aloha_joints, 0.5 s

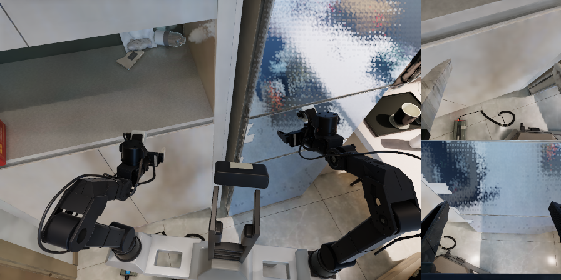R joints 16 91 -51 -8 4 -4, 383 -210 376, 77 31 -56, 37 -93 0, 100. L joints -10 75 -16 -30 10 -6, 292 291 324, 84 0 -54, 0 -100 0, 100. Camera -172 42 1098, 56 4 -83, 8 -100 1
[-0.180, 1.311, -0.280, -0.523, 0.179, -0.097, 0.99, 0.271, 1.585, -0.892, -0.135, 0.075, -0.076, 0.99]

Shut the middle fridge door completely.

done
